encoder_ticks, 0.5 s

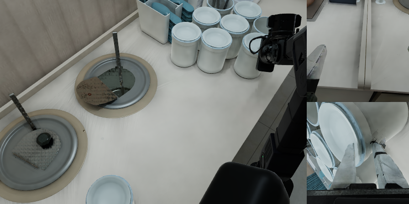R joints -63 93 -40 -10 5 95, 175 -653 131, 30 -63 -72, -32 64 -70, 21. L joints 1 3 -3 3 0 -1, 130 330 166, 98 -1 -20, -1 -100 0, 101. Camera 137 22 716, 31 -45 -83, -82 -57 0
1326,3101,1587,1931,2110,3129,21,2054,2078,2017,2088,2046,2040,101

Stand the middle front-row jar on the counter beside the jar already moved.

1320,3062,1558,1977,2116,3126,0,2054,2078,2017,2088,2046,2040,101
